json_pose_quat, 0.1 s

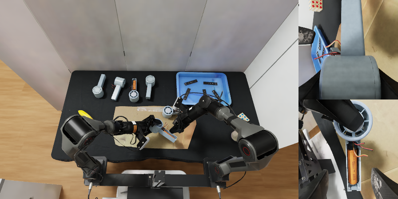R 182 -85 156, -22 57 -79, 80 -36 -48, 52. L 201 -2 111, 24 -81 -53, -34 44 -83, 56. Camera -110 30 1013, 46 1 -89, 2 -100 0
{"right": {"position": [0.182, -0.085, 0.156], "rotation": [0.320, -0.822, -0.468, -0.050], "gripper": 0.052}, "left": {"position": [0.201, -0.002, 0.111], "rotation": [0.023, -0.212, 0.849, -0.484], "gripper": 0.056}}

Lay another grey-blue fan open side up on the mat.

{"left": {"position": [0.200, -0.006, 0.123], "rotation": [0.026, -0.208, 0.838, -0.503], "gripper": 0.015}}
